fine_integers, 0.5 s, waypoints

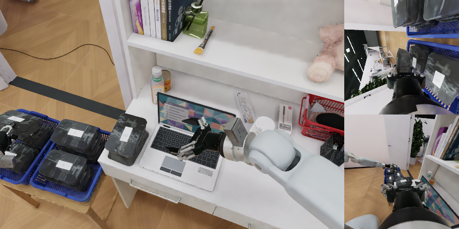R 478 53 313, 23 85 -48, 97 -25 2, 102. L 499 765 2, 85 29 -44, -47 2 -88, 46. Camera 87 -55 1003, 55 16 -82, 27 -96 0
47838,5344,31339,-17927,-13998,-10824,10154,49918,76473,169,-15964,13587,-6701,4635

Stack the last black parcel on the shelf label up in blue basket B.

47494,4800,30554,-18126,-14038,-10645,10180,49405,77613,-1353,-15890,13591,-6513,109
